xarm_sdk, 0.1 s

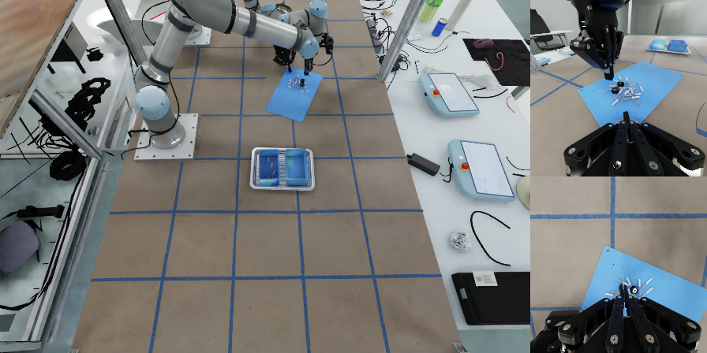R 629 -26 58, -1 0 -100, 0 -100 0, 4. L 554 42 16, 36 -75 -56, -90 -43 0, 0. Camera 419 -1112 993, 0 48 -88, 100 -1 0
right.set_servo_cartesian([628.6, -26.0, 58.3, 179.9, 0.3, 0.2])
right.set_gripper_position(40)
left.set_servo_cartesian([553.7, 41.8, 16.2, -180.0, -56.2, -64.7])
left.set_gripper_position(0)

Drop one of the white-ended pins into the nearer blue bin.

right.set_servo_cartesian([628.6, -27.8, 59.0, 179.9, 0.3, 0.0])
right.set_gripper_position(0)
left.set_servo_cartesian([553.6, 41.9, 16.2, -180.0, -56.2, -64.7])
